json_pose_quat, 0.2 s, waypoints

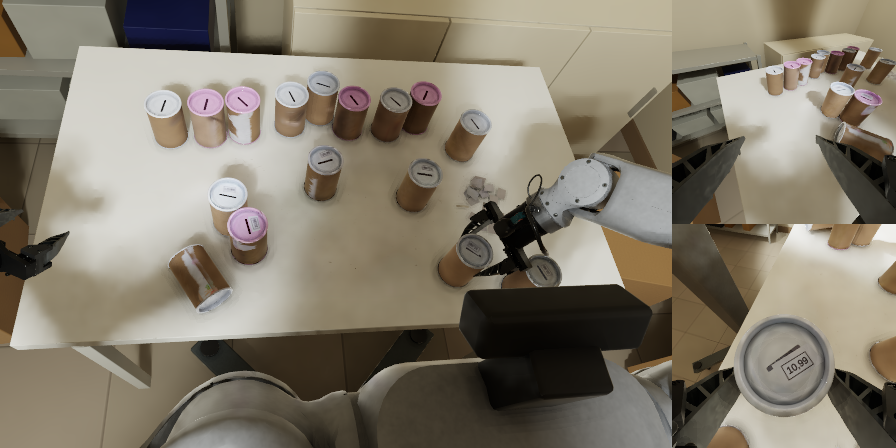R 329 -225 71, -14 55 -82, 97 26 1, 70. L 351 508 178, 71 -39 -58, -48 -88 1, 83. Camera 2 179 856, 45 -16 -88, -9 -99 14
{"right": {"position": [0.329, -0.225, 0.071], "rotation": [0.236, -0.580, -0.757, -0.186], "gripper": 0.070}, "left": {"position": [0.351, 0.508, 0.178], "rotation": [0.117, 0.863, -0.215, 0.442], "gripper": 0.083}}

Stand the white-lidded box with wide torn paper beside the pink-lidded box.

{"right": {"position": [0.327, -0.224, 0.070], "gripper": 0.060}}
